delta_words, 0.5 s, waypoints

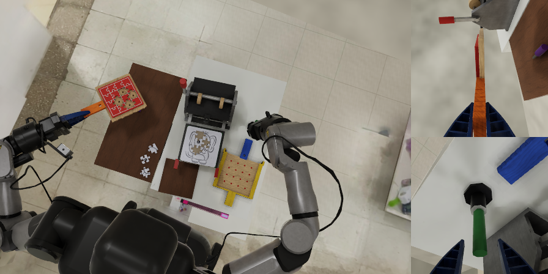R 179 1140 258, -14 94 31, -91 0 -41, 36. L -407 1073 277, 87 17 47, -15 99 -8, 12. Camera 1245, 0 98 18, 100 0 0

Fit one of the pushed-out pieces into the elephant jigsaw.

R left 48 up 33 near 36 tipnear 6 cw 11 tipright 2 close 1 L right 0 close 12
